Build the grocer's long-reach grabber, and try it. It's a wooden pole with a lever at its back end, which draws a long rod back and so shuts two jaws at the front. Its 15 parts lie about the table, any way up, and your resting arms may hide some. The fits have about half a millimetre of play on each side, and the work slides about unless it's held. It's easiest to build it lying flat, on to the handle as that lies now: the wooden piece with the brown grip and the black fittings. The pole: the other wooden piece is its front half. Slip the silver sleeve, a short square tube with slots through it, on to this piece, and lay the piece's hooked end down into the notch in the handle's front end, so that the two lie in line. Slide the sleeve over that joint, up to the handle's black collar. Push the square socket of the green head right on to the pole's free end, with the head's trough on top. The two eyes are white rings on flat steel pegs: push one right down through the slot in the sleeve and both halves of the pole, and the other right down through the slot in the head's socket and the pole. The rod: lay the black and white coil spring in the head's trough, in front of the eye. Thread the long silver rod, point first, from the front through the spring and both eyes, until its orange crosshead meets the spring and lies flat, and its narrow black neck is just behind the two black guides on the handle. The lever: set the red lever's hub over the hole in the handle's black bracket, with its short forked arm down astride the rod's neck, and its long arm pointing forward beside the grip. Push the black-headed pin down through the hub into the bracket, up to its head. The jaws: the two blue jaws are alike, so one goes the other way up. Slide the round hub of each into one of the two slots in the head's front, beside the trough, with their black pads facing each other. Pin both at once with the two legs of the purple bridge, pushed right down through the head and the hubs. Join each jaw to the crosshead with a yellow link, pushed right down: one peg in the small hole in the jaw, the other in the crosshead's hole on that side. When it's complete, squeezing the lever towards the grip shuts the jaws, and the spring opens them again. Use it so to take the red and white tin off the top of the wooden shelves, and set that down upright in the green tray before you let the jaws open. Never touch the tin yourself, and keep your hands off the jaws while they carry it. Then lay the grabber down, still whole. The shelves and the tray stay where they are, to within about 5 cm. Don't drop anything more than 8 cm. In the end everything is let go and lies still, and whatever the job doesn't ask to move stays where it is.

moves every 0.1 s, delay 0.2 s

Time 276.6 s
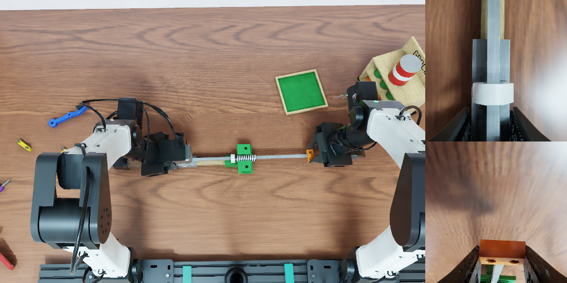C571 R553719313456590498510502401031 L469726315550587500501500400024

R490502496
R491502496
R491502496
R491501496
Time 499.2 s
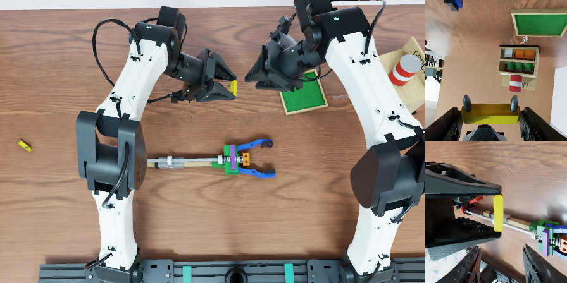C571 R516676343433574502573566486033 L508683344584553487508512599041

L501497500
L501497500
L500497500
L500497500
L500497500
L500497500
L500497500
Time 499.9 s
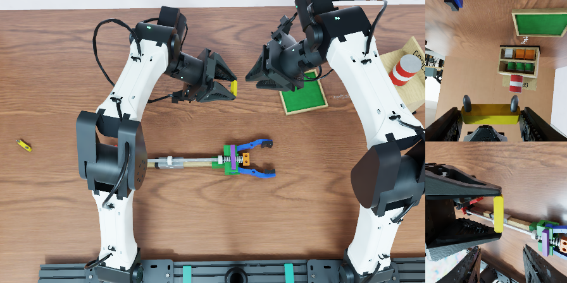C571 R516676343433574502573567485033 L508683344584553487508512599041

L500497500
L500498500
hold
hold
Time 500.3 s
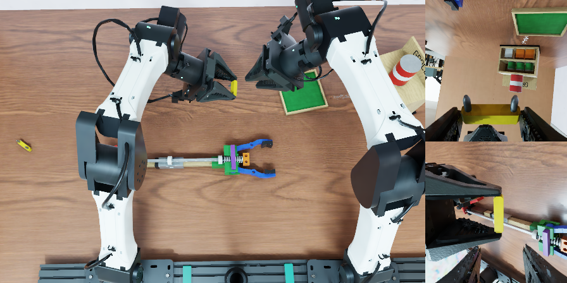C571 R516676343433574502573567485033 L508683344584553487508511599041

hold
R497502500
R495504500
R490509499499499500500
R486514496497498499500
R483518495495498499500
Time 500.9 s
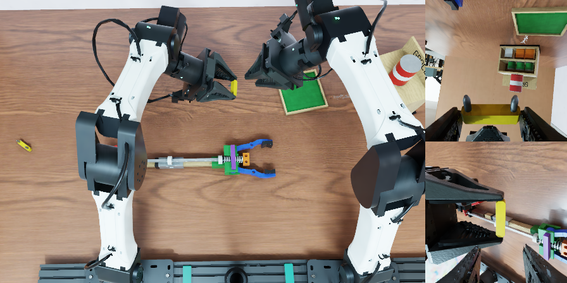C571 R515675344432573504572568487033 L508683344584553487508511599041

R481521495494498499500
R483523494494499498500
R485526495493500498500
R487527495492500498500
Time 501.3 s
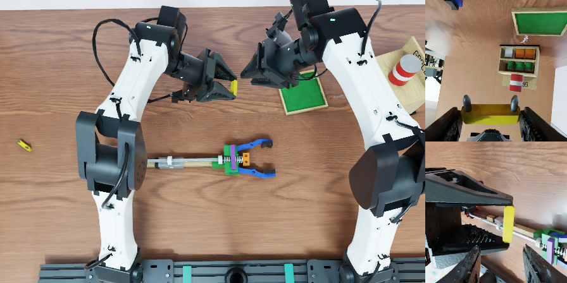C571 R512675345431573504572569490033 L508683344584553487508511599041

R487525495492500498500
R487526495492499497500
R488527495492499497500
R488528496492499497500
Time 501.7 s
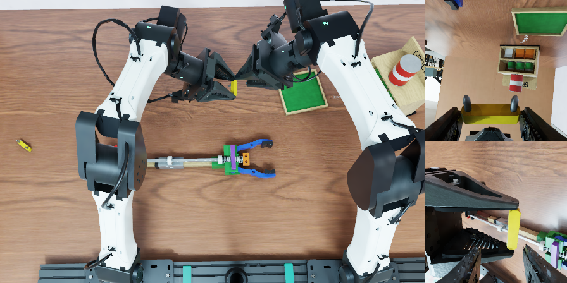C571 R510677345431572504572569490033 L508683344584553487508511599041

R488527496493500497500
R489526497493500497500
R491525495492500497500
R493525495492500497500
